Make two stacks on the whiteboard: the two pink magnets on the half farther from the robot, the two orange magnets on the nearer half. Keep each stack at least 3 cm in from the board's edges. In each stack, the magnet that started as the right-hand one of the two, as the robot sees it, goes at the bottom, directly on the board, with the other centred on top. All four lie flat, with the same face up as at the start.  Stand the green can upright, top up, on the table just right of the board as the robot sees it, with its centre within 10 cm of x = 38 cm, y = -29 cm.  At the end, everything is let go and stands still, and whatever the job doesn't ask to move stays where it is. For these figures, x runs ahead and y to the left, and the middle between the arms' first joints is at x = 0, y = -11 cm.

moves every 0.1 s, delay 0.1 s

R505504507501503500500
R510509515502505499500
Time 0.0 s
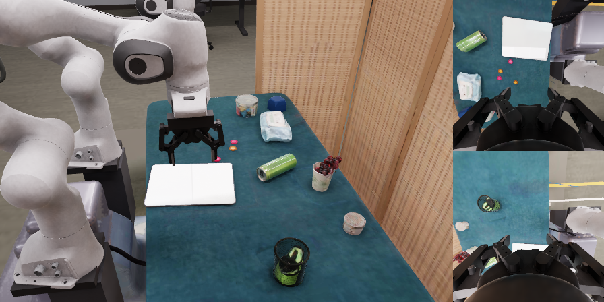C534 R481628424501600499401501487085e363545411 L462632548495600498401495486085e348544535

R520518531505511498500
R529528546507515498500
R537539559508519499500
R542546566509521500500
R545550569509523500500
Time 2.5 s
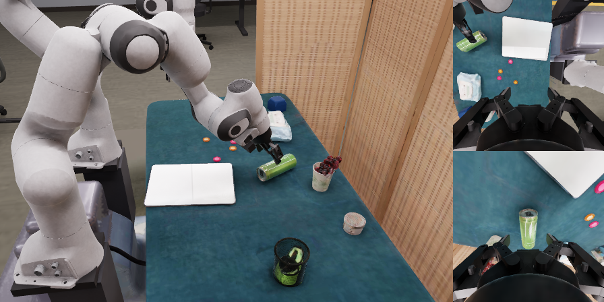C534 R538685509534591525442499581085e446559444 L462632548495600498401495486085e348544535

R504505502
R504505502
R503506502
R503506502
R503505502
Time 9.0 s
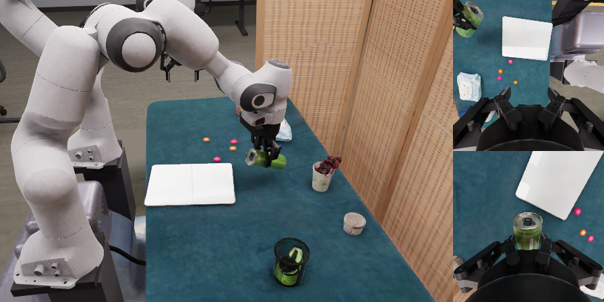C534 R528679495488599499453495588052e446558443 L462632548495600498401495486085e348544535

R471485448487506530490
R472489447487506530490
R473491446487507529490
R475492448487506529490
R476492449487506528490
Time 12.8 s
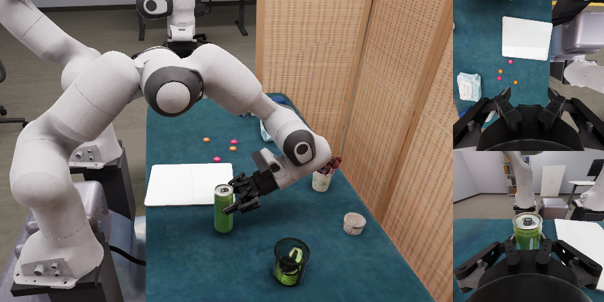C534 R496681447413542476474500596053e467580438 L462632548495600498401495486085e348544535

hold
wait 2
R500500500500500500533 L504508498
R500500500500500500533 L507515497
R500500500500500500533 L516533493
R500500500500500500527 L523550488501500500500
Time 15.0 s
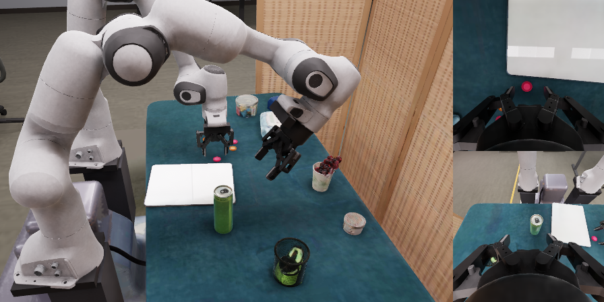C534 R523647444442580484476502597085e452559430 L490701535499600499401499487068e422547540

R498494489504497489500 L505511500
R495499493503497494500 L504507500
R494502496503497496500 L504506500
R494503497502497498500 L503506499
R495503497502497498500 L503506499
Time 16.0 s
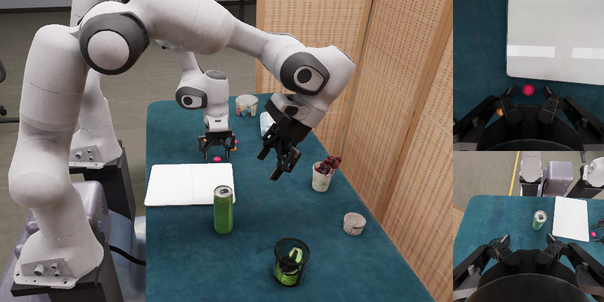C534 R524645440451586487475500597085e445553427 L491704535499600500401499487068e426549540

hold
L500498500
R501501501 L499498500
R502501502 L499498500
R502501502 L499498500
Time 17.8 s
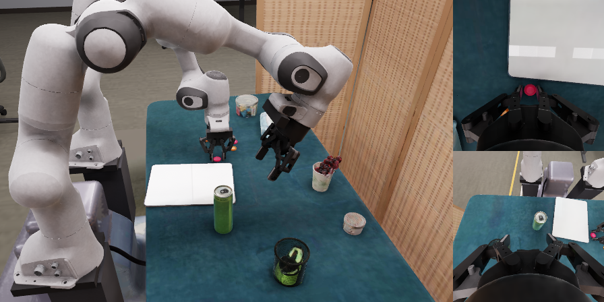C534 R523645440452587487474500597085e444552427 L492704535500600500401500486033e427550540

L496500500500500501473
L497500500500500501473
R498499501 L498500500500500500473
R498499501
R498499501
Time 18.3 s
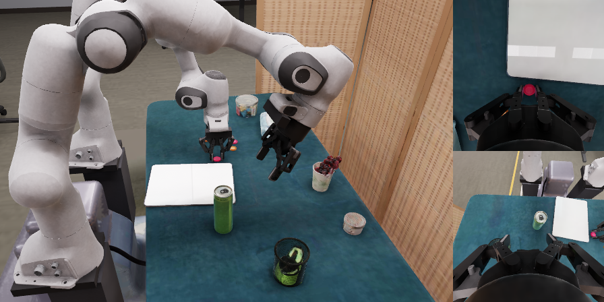C534 R524645440452587487474500597085e444552427 L492704535500600500401500487026e427550540

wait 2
L501491500
L501482499
L498466487
L494453475
L488457451
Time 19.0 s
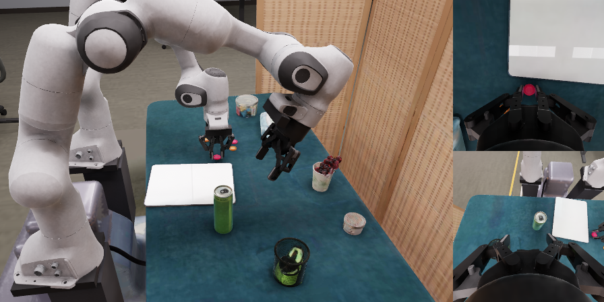C534 R523645440452587487474500597085e444552427 L492700534500600501401500487026e423548539

L482467432
L480490427
L480510430
L486528453
L495538474
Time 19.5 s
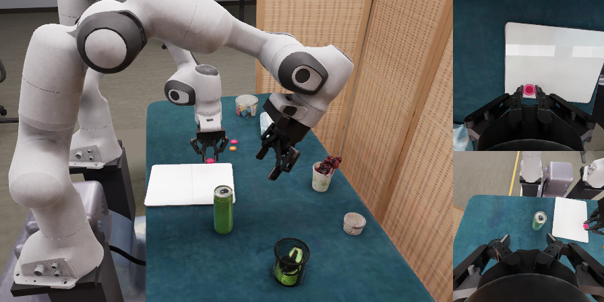C534 R523645440452587487474500597085e444552427 L486691513501600501401501487026e412542534

L502540490
L506538498
L508529499
L510520498
L511512495
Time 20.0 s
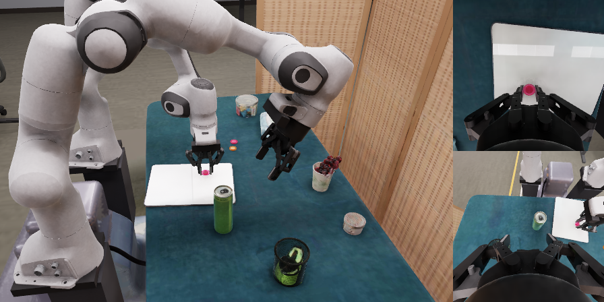C534 R523645440452587487474500597085e444552427 L482700508500600501401500487026e419546531

L512509495
L511508495
L510509495
L508509496
L506509497
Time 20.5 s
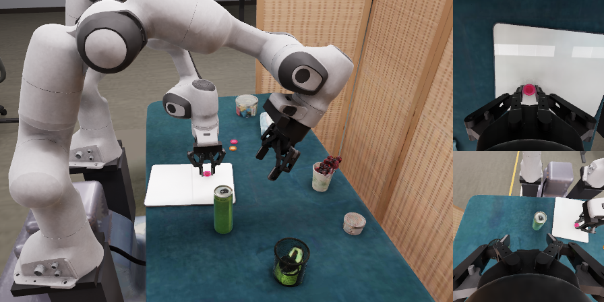C534 R523645440452587487474500597085e444552427 L484700507500600501401500487026e421547531

L503507499
L502503500
hold
L499498501
L499498501
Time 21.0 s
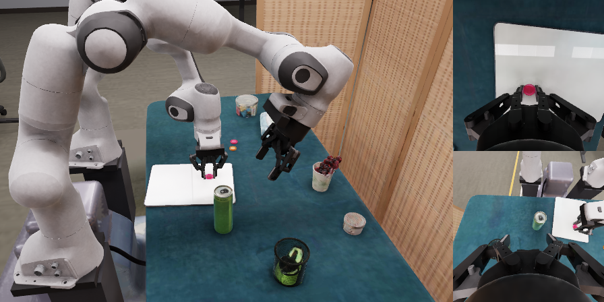C534 R523645440452587487474500597085e444552427 L485703506500600500401500486026e424549530

L499498501
L499498501
L499498501
L499498501
L499498501
L499498501
L499498501
L499498501500500500521
L499498501500500500521
L499497501500500500521
L499497501500500500512
L499489501
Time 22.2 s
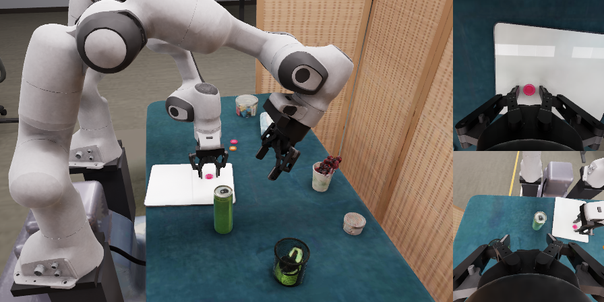C534 R523645440452587487474500597085e444552427 L485703506500600500401500486047e424548530

L499481501
L503468512
L507457523
L516459544500500501508
L523466561499500501508
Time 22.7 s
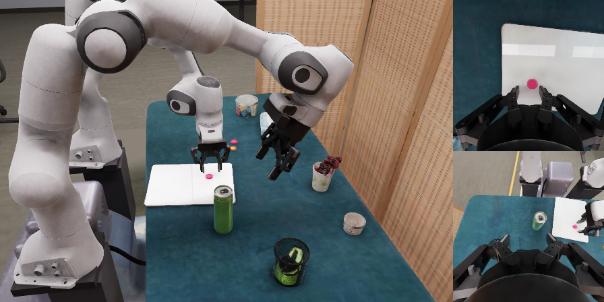C534 R523645440452587487474500597085e444552427 L488696510500600501401500486048e420546532

L529480572499500501512
L533493577498500501505
L534506573498500502511
L535515567498500502506
L533527553497500503507
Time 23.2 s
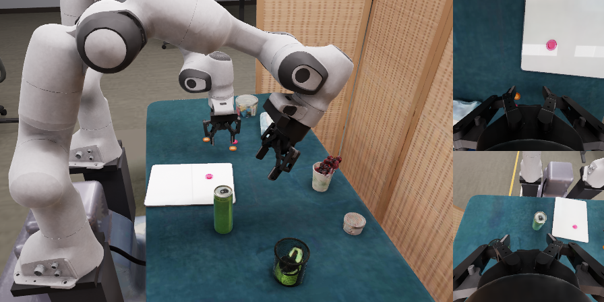C534 R523645440452587487474500597085e444552427 L498688539502600503401502486064e416544540

L530538541497500503500
L523545523497500503500
L517548509497500502500
L513542499497501501500
L510534496
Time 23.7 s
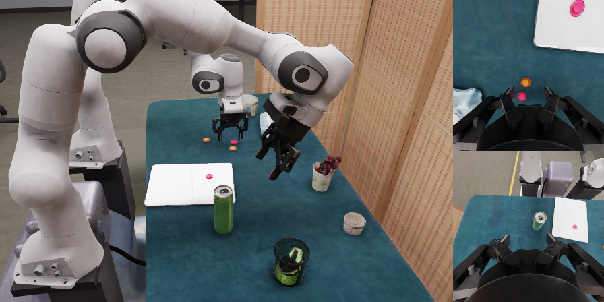C534 R523645440452587487474500597085e444552427 L504698554500600503401500486068e427550546

L509522496
L509512496
L509507497
L508505497
L507505497
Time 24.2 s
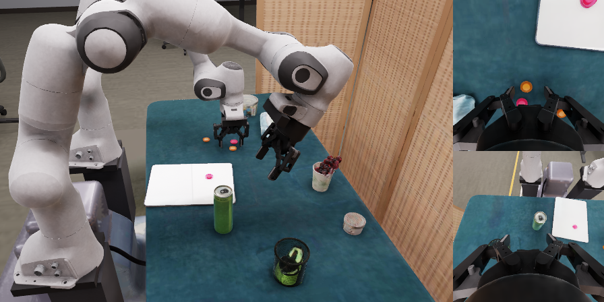C534 R523645440452587487474500597085e444552427 L505703554499600502401499486068e432554547

L506506496
L505506496
L504506496
L503505497
L502503498
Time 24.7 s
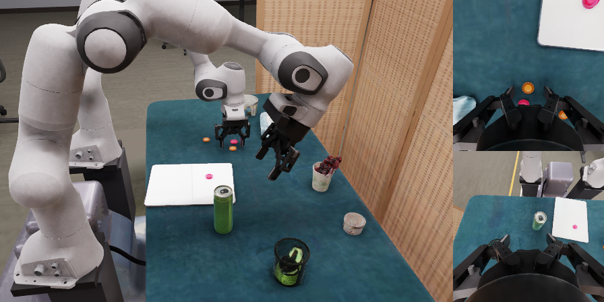C534 R523645440452587487474500597085e444552427 L506704554499600501401499487068e433554547

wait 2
L500498500
L499498500
L499498500
L499498500
L499498500
L499498500
L499498500
L499498500
L499498500500500500460
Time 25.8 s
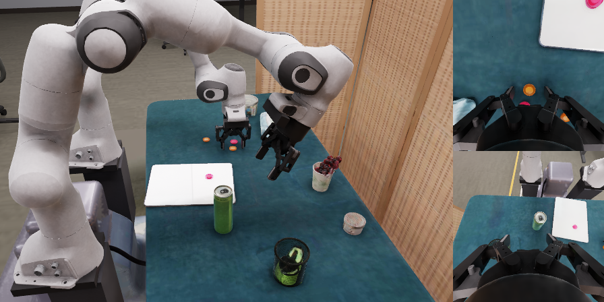C534 R523645440452587487474500597085e444552427 L507705553499600500401500487068e434555547

L499498500500500500460
L499498500500500500460
L498498500500500500460
L497501500500500501466
L497501500500500501473
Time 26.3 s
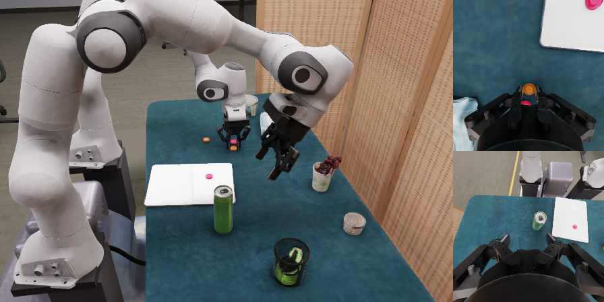C534 R523645440452587487474500597085e444552427 L508704553500600500401500487026e433555547

L497501500500500501473
L497501500500500501473
L497501500
L497501500
L497501500
L497501500
L497493500
L497484499
L487470489
L479457478
L463455460
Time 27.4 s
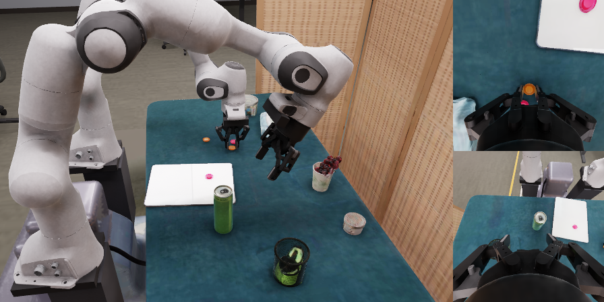C534 R523645440452587487474500597085e444552427 L506702552498600500401498487026e431553546

L450458445
L438469435501498498490
L432478431501498498490
L432485431501498497490
L435489433500498496490
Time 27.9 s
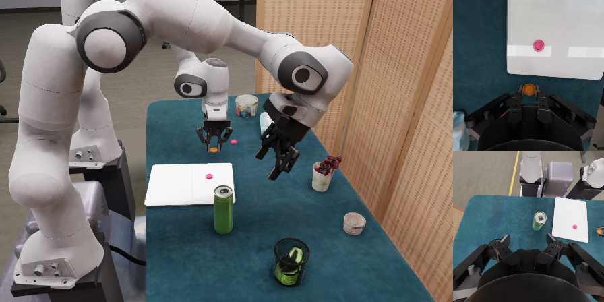C534 R523645440452587487474500597085e444552427 L489693534496600500401496488026e416544539

L438493436500498495490
L442495438500498495490
L450501446500498495490
L458507452500498495490
L474516467500497496490
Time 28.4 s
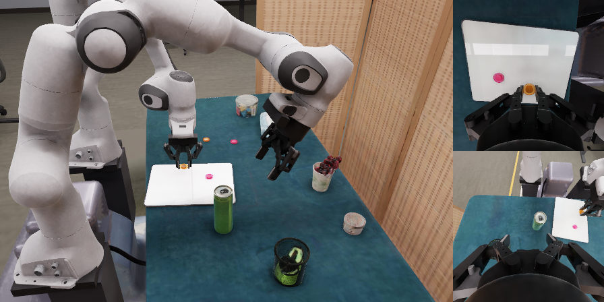C534 R523645440452587487474500597085e444552427 L463694509496600501401496489026e403539532

L487523478500498496490
L499524488499498497490
L505525491
L507520493
L508514492
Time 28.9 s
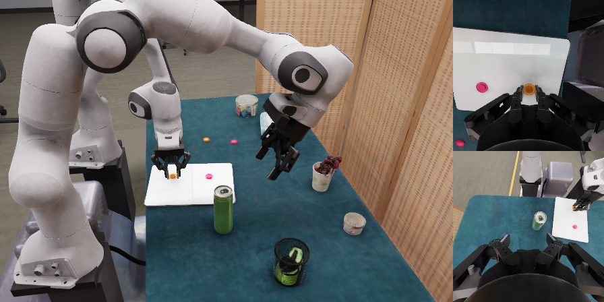C534 R523645440452587487474500597085e444552427 L454700502498600502401499487026e406541530

L510508491
L511504490
L512502490
L511502490
L509502492
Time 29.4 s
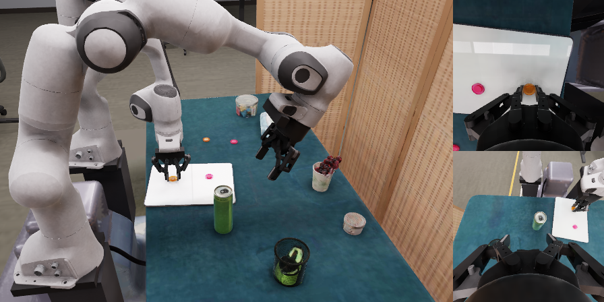C534 R523645440452587487474500597085e444552427 L454702502498600501401499486026e410542529

L506503494
L503503497
L501502499
hold
hold
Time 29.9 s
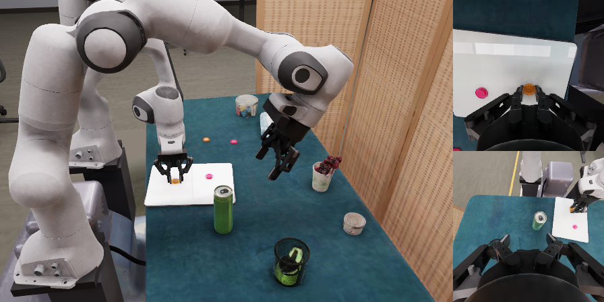C534 R523645440452587487474500597085e444552427 L456703500499600500401499486026e412543529

hold
L499499501500500500521
L499499501500500500521
L499498501500500500521
L499498501500500500513
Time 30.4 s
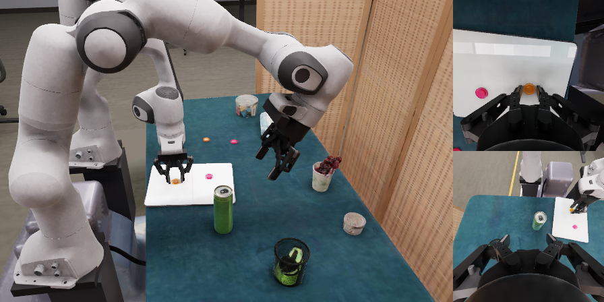C534 R523645440452587487474500597085e444552427 L456703500499600500401499486035e412543529

L499490501
L499481501
L508468513
L517455527
L533455548502501498505
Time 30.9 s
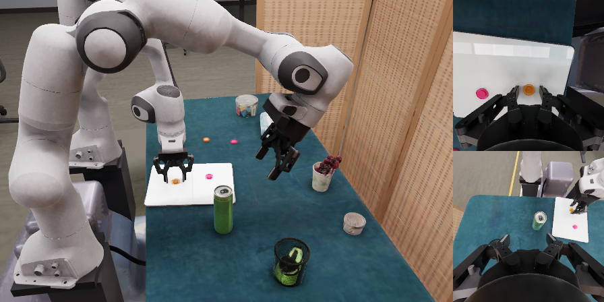C534 R523645440452587487474500597085e444552427 L457701499498600499401498485048e410542530

L544459563502501498505
L551471573501501499508
L553483576
L554493575500500501506
L555500572
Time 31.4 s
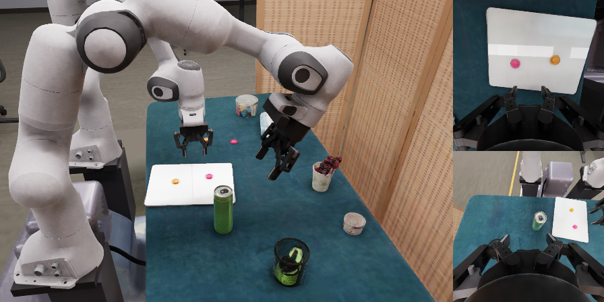C534 R523645440452587487474500597085e444552427 L472690520501600500401501486056e402539535

L556506570500502502506
L558509568500502503500
L558514566500502503508
L558516565500502503500
L551523556499503503500
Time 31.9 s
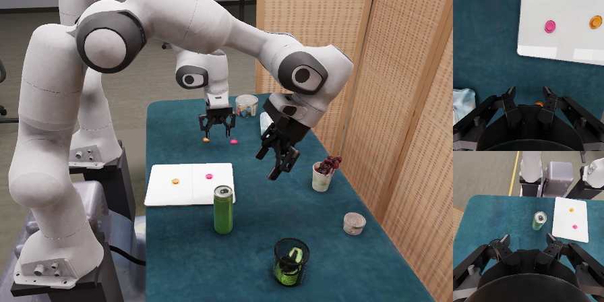C534 R523645440452587487474500597085e444552427 L495689550502600501401502484065e414544544

L544529547499503503500
L531534530499503502500
L520537517499502502500
L512531506
L509523501
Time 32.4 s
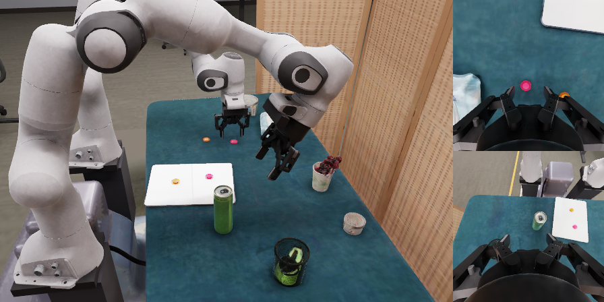C534 R523645440452587487474500597085e444552427 L506700566499600500401499484067e430553551

L507511500
L507501501
L506496501
L505495501
L504495501
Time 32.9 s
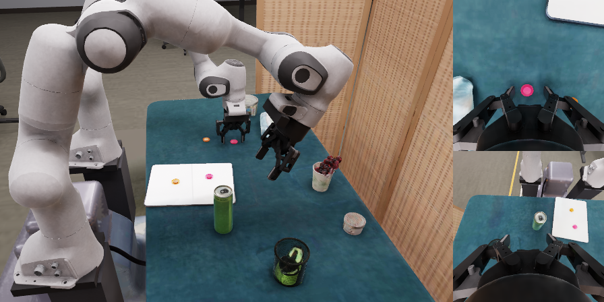C534 R523645440452587487474500597085e444552427 L507706566499600500401499484067e434557552

L504495501
L504496500
L502496500
L500497500
L499498499
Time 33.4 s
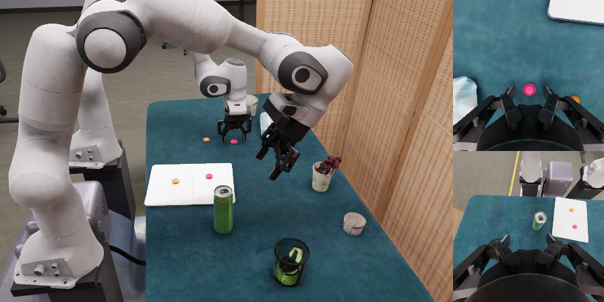C534 R523645440452587487474500597085e444552427 L509705566500600500401500486067e434557552

L499498499
L499498499
L499498499
L499498499
L499498499
L498498499
L499498499
L499498499
L499498499
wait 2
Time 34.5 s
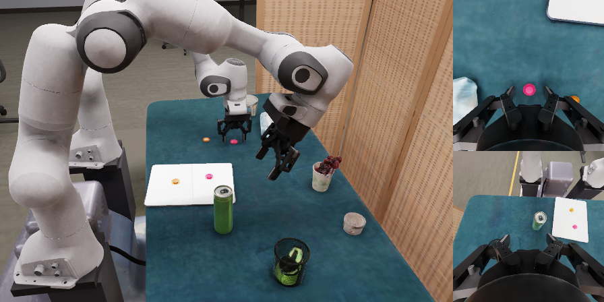C534 R523645440452587487474500597085e444552427 L509705566499600500401499486067e434556552

hold
hold
hold
L499501500500500500460
L499501500500500500460
L499501500500500500460
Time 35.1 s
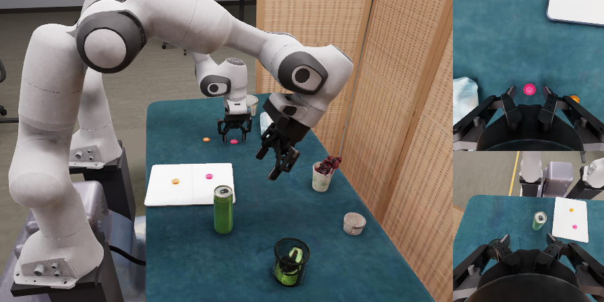C534 R523645440452587487474500597085e444552427 L509704566499600500401499486057e434556552

L499501500500500500460
L498502500500500500467
L497502500500500500473
L498502500500500500473
L498502500500500500473
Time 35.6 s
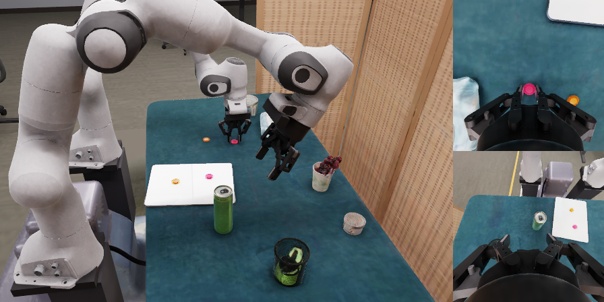C534 R523645440452587487474500597085e444552427 L509704566500600500401500486026e433556552

L498502500
L498502500
L498502500
L498502500
L498495500
L498488500
L495474490
L493460481
L488454462
L483454445
L476462430
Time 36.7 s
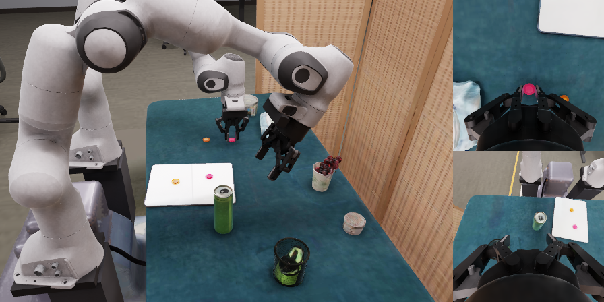C534 R523645440452587487474500597085e444552427 L505698560499600500401499488026e428552549

L471471421
L469479419
L470484420
L474487426
L478489431
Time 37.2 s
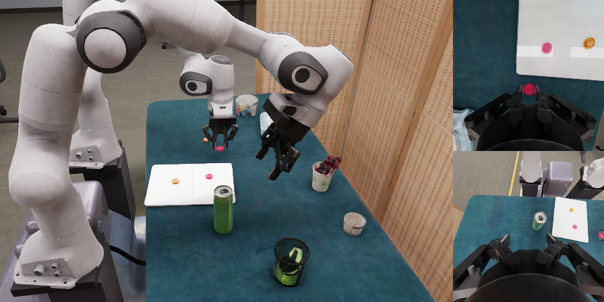C534 R523645440452587487474500597085e444552427 L493691531497600500401498488026e417544539

L483493441500498498490
L487496448500498497490
L493503461500498497490
L497508471500498497490
L502510483
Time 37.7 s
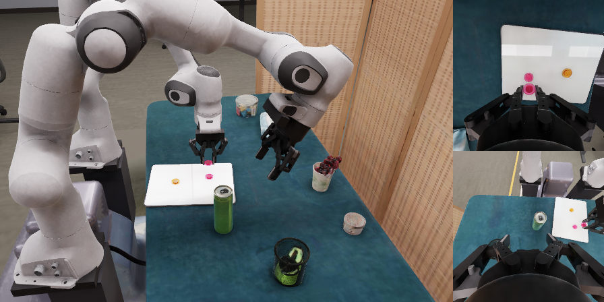C534 R523645440452587487474500597085e444552427 L485691511497600500401497488026e413543534

L507512490
L510510494
L512508495
L512506495
L513504495
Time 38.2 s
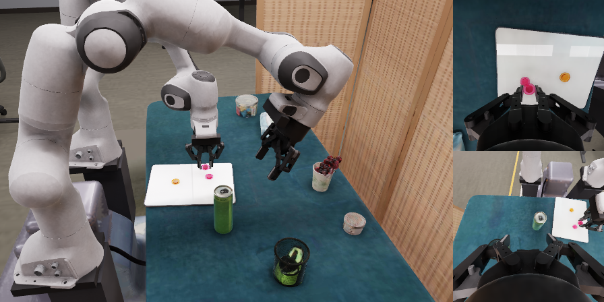C534 R523645440452587487474500597085e444552427 L482693508498600501401498488026e414543533

L513503495
L512503495
L510502496
L507502496
L503501498
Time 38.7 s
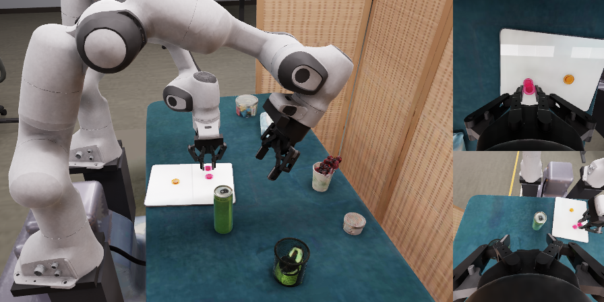C534 R523645440452587487474500597085e444552427 L484694507500600500401500486026e415544533

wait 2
L499498501
L499498501
L499498501
L499498501
L499498501
L499498501
L499498501
L499498501
L498502501
L497506501
L497512501
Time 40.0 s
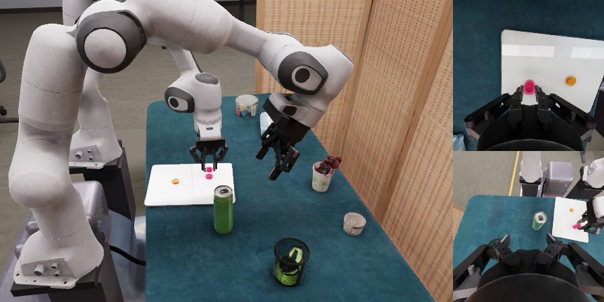C534 R523645440452587487474500597085e444552427 L486695507500600500401500486026e417545532

L497517500
L498519499
L498520498
L499517498
L500514498
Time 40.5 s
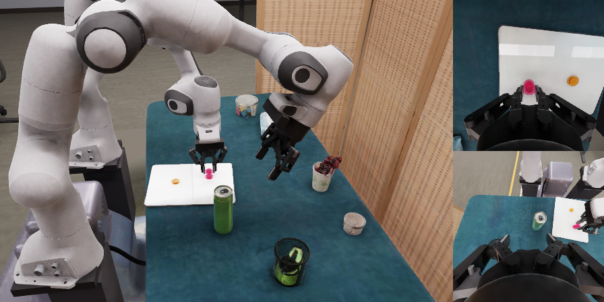C534 R523645440452587487474500597085e444552427 L485698507500600501401500487026e419546532

L501510498
L501507498
L502506497
L502505497
L501505498
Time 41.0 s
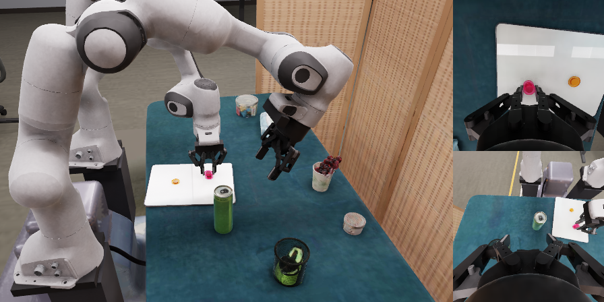C534 R523645440452587487474500597085e444552427 L485700507500600501401500486026e421547532

L501505498
L502503499
L502502500
hold
hold
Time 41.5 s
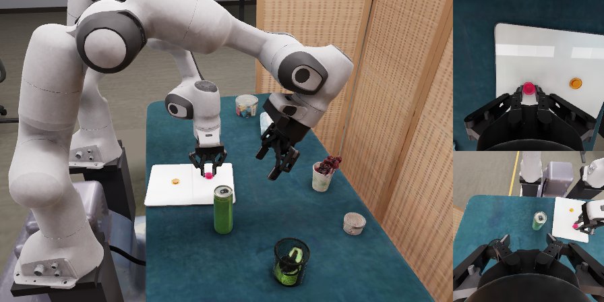C534 R523645440452587487474500597085e444552427 L485701507499600500401500486026e422547532

hold
hold
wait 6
L499498500500500500521
L499498500500500500521
L499498500500500500521
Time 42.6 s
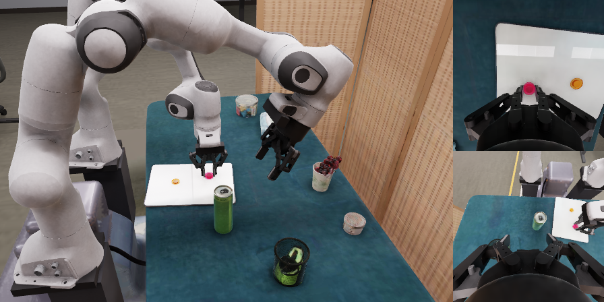C534 R523645440452587487474500597085e444552427 L485701507500600500401500486031e423548532

L499497500500500500513
L499490500
L499482500
L498469512
L496458524
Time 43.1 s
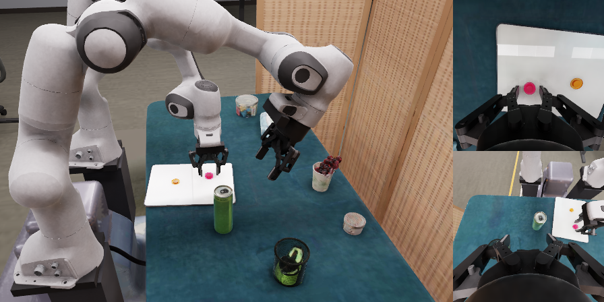C534 R523645440452587487474500597085e444552427 L486700507500600500401500486048e421547532

L493459548500500501506
L488464568500500501506
L483477583500500501509
L480488589
L480497589499500501508
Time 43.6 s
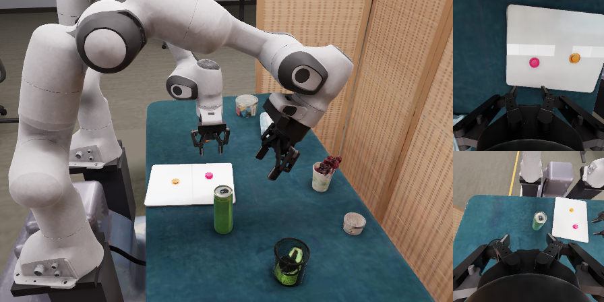C534 R523645440452587487474500597085e444552427 L486690526500600502401500487056e411542537

L481502586
L485507578498500500509
L488510572498500499506
L491519559497500499505
L493528548
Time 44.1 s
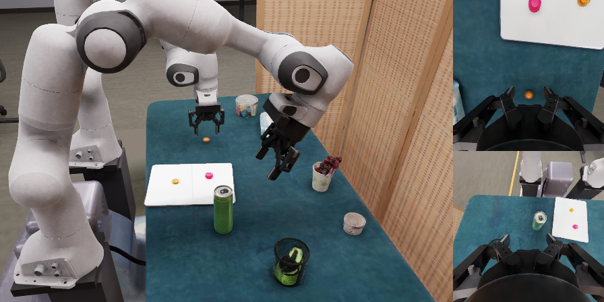C534 R523645440452587487474500597085e444552427 L482690557499600503401499487067e408541544

L496537530
L499543516
L503538505
L505532501
L506521500
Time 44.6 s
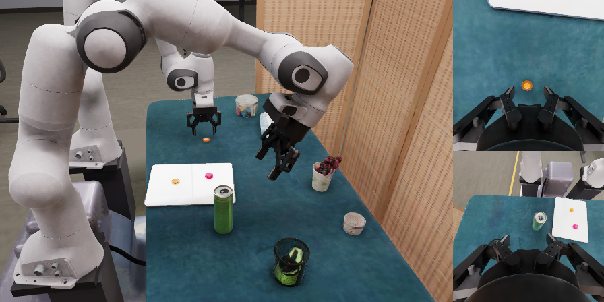C534 R523645440452587487474500597085e444552427 L478700570499600502401500487068e416545550

L506512500
L505507500
L505504500
L504504499
L503504499
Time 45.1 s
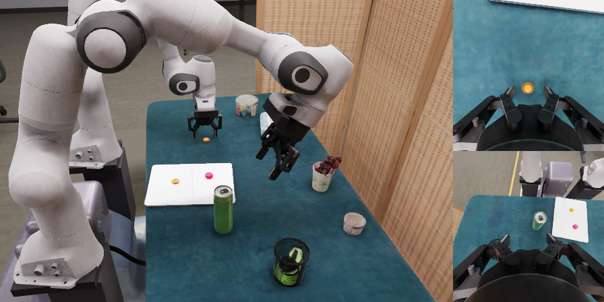C534 R523645440452587487474500597085e444552427 L479703570499600501401499487068e421547551

L502504500
L501504501
L500503501
hold
hold
